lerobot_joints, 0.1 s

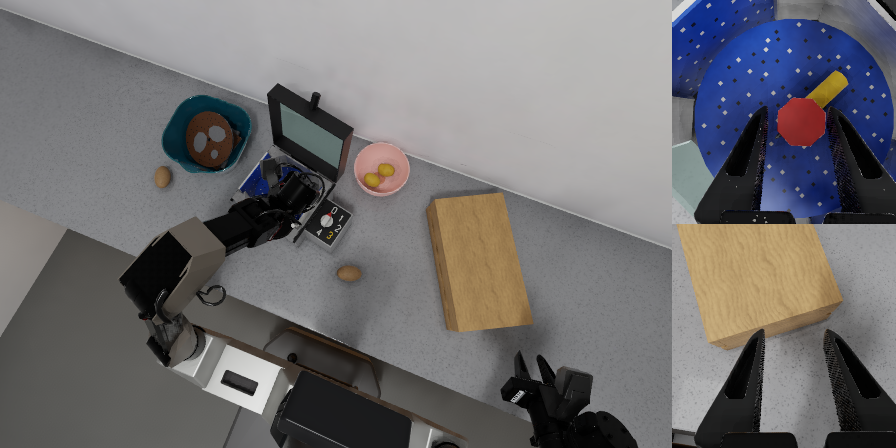R joints -13 59 -33 7 16 -14, 259 -342 215, 75 14 -64, 18 -98 0, 39. L joints -23 109 -70 18 30 -51, 410 266 125, 54 35 -77, 56 -83 2, 38. Camera 204 38 907, 22 9 -97, 38 -92 0
{"right_j1.pos": -13.1, "right_j2.pos": 59.5, "right_j3.pos": -33.3, "right_j4.pos": 6.9, "right_j5.pos": 16.5, "right_j6.pos": -13.6, "right_grip.pos": 39, "left_j1.pos": -23.1, "left_j2.pos": 108.7, "left_j3.pos": -70.0, "left_j4.pos": 17.7, "left_j5.pos": 29.9, "left_j6.pos": -50.9, "left_grip.pos": 38}

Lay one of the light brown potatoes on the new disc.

{"right_j1.pos": -13.1, "right_j2.pos": 59.5, "right_j3.pos": -33.3, "right_j4.pos": 6.9, "right_j5.pos": 16.5, "right_j6.pos": -13.6, "right_grip.pos": 41, "left_j1.pos": -23.8, "left_j2.pos": 107.6, "left_j3.pos": -72.5, "left_j4.pos": 22.2, "left_j5.pos": 30.3, "left_j6.pos": -51.7, "left_grip.pos": 40}
